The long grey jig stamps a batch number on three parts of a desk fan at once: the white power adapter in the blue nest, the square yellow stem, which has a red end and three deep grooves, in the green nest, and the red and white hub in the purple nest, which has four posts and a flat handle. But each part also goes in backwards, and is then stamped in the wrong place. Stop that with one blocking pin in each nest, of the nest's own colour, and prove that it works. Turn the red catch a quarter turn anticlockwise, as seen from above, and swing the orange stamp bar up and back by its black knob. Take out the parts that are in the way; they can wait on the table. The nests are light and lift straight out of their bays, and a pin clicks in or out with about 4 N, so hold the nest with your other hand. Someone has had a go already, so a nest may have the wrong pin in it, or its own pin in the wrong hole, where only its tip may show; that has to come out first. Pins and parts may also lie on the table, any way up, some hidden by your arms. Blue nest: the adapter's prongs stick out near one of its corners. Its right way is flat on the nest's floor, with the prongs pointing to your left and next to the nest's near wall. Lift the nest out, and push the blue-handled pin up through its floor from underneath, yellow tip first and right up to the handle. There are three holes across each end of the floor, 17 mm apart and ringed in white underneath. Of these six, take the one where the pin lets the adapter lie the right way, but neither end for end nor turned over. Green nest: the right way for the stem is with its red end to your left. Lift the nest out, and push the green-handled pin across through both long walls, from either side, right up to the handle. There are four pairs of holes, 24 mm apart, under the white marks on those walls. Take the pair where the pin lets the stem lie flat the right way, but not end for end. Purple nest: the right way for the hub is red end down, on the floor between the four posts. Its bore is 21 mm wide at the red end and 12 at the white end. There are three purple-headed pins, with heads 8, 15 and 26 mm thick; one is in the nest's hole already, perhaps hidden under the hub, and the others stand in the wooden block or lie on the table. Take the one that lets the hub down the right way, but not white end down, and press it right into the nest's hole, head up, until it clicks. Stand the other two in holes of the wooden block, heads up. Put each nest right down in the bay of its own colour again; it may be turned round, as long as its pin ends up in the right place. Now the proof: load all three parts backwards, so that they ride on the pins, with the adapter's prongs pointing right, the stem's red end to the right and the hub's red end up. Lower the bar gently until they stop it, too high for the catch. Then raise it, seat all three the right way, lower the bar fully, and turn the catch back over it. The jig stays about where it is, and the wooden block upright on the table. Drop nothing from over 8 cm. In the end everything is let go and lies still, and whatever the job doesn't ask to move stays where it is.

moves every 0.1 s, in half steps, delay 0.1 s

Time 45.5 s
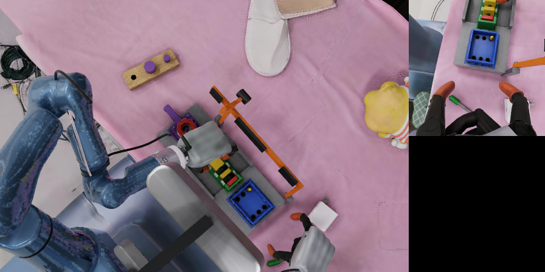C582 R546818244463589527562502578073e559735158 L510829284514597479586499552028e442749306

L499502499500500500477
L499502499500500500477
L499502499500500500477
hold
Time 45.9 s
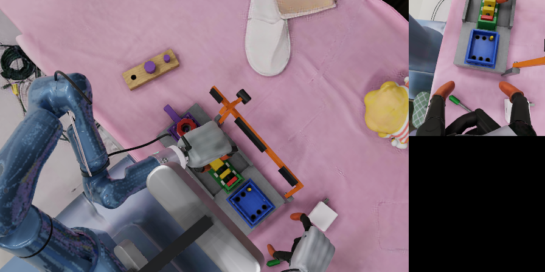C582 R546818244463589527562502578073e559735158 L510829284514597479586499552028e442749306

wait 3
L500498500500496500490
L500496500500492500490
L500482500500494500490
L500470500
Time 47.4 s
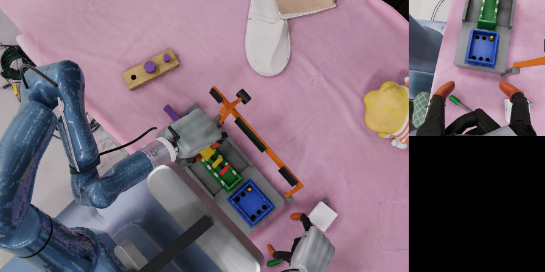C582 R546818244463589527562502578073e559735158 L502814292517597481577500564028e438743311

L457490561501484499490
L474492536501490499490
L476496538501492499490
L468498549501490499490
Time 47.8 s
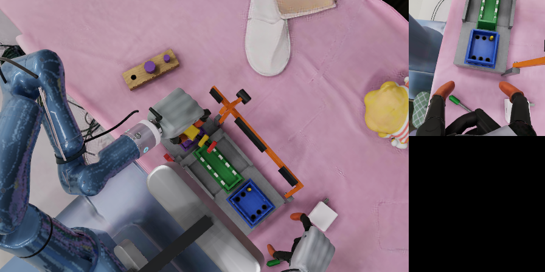C582 R546818243463589527562502578073e559735158 L495813301519597482571499570028e430739314

L458500565503486500490
L477498539501492499490
L477498542501492499490
L471500552500490500490
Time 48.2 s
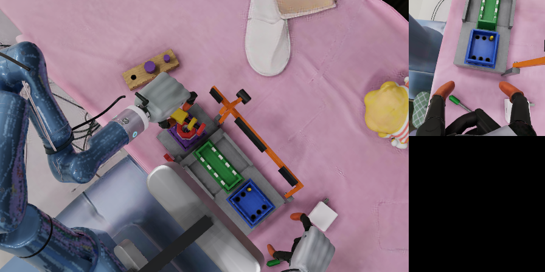C582 R546818243463589527562502578073e559735158 L489814310520596483566500575028e423735315

L460504569501486501490
L479502540501492499490
L477502542503492500490
L473504552501490499490
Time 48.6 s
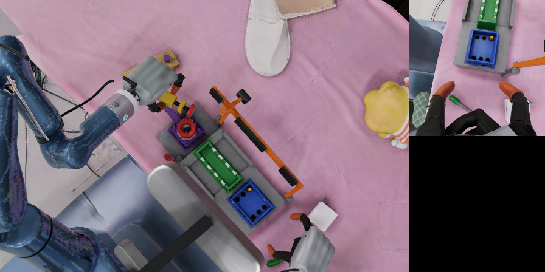C582 R546818243463589527562502578073e559735158 L483815319521596484560500580028e417731316

L463506569503486500490
L479502540501492501490
L480502542501492501490
L476506555501490499490
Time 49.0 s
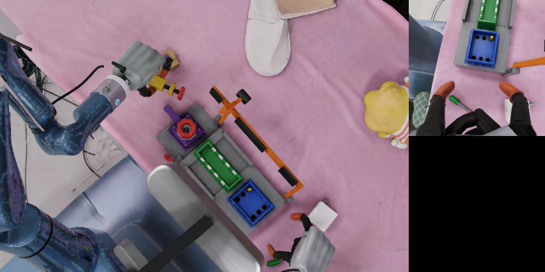C582 R546818243463589527562502578073e559735158 L477817329521597486554500584028e413728316

L467508570503486500490
L483502542501492499490
L486502542501492499490
L479508554501490499490
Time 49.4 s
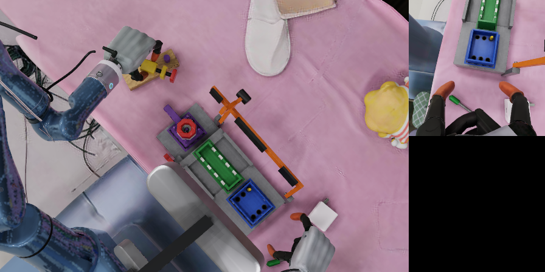C582 R546818243463589527562502578073e559735158 L471819339523597488547500588028e410726316

L470510570503488500490
L482506543503492500490
L484506543501492499490
L482512554500490500490
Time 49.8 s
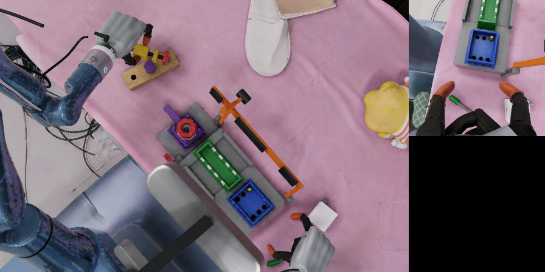C582 R546818243463589527562502578073e559735158 L466822350524597490540500591028e409726316

L474516566501486501490
L489506539501492499490
L491510538501492499490
L486520553501488499490
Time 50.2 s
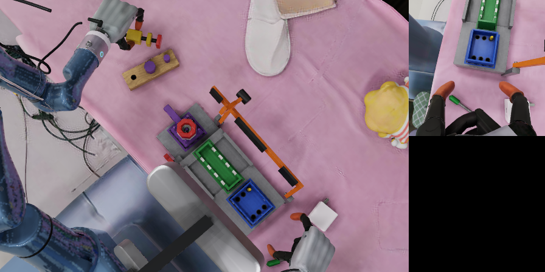C582 R546818243463589527562502578073e559735158 L462826360524597492533500594028e409727316

L479522563501486499490
L493512537499494499490
L498516528500494500490
L500522530501490499490
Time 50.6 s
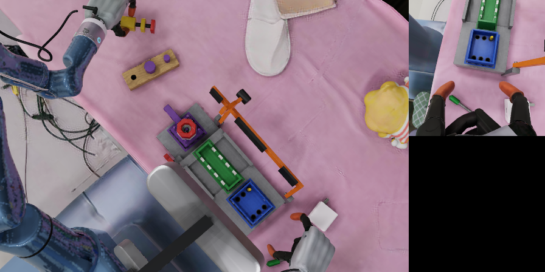C582 R546818243463589527562502578073e559735158 L458830369524597494526500597028e410731315

L498522528501490499490
L501518523500494497490
L502512518500494497490
L502510516
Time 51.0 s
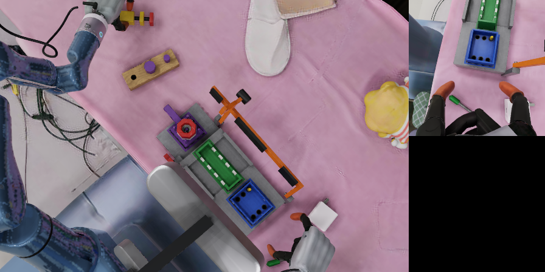C582 R546818243463589527562502578073e559735158 L456835374525597495519500598028e413735315

L503508514500496500490
L505502510
L507504504
L506508503
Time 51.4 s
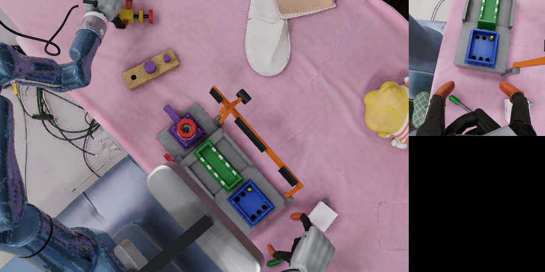C582 R546818243463589527562502578073e559735158 L456837376525597496517500598028e414737314

L507510501
L504508501
L504502501
hold
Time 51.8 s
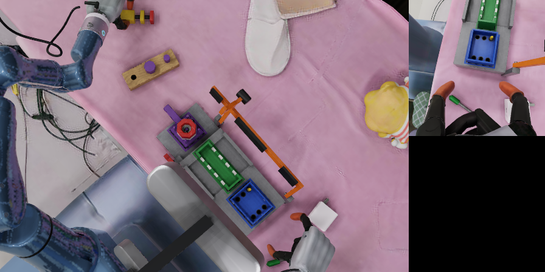C582 R546818243463589527562502578073e559735158 L456838376525597496517500598028e415739313

L503498500500500500523
L503498500500500500523
L503498500500502500517
L504498501501502499505
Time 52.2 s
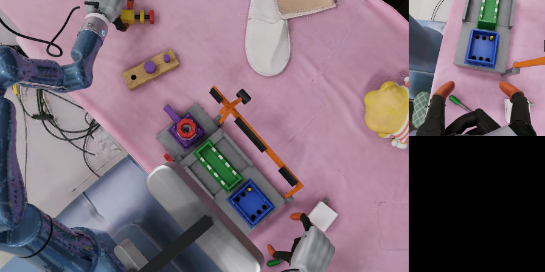C582 R546818243463589527562502578073e559735158 L456839376525597496518500598038e415739313

hold
hold
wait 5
L497484500
L496466502
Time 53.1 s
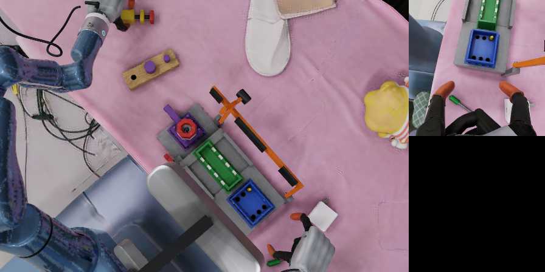C582 R546818243463589527562502578073e559735158 L457838375525597496518500598038e414737314

L509452473501512501518
L525450441501524501518
L532466431500524500510
L526476440500518500505
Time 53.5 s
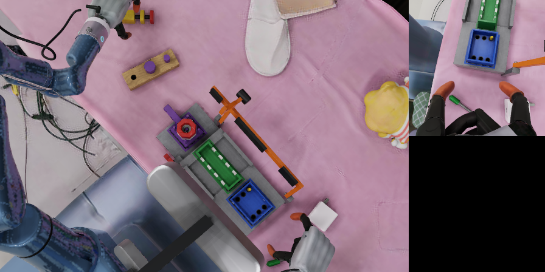C582 R546818243463589527562502578073e559735158 L461829366525597493530499595053e411731315

L525484444500516500500
L525484444501516501500
L528486441501516501500
L528488444500514500500
